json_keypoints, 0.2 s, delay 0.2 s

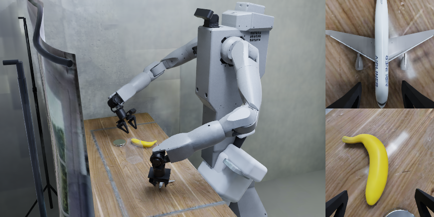R 550 -149 103, -40 50 -77, 78 63 1, 86. L 544 384 22, -16 -30 -94, -86 51 -1, 50. Camera 1013 1698 936, -32 -88 -34, -94 34 0
{"right": {"points": [597.8, -209.0, 195.0, 508.7, -182.0, 102.6, 590.6, -115.4, 103.4]}, "left": {"points": [564.2, 419.8, 135.0, 514.3, 401.8, 21.8, 574.6, 366.5, 22.4]}}

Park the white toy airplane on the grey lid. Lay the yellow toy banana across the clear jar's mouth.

{"right": {"points": [581.7, -184.9, 164.3, 493.6, -158.7, 72.3, 569.3, -93.0, 73.0]}, "left": {"points": [561.3, 416.3, 133.0, 511.1, 398.5, 20.0, 571.1, 362.8, 20.5]}}
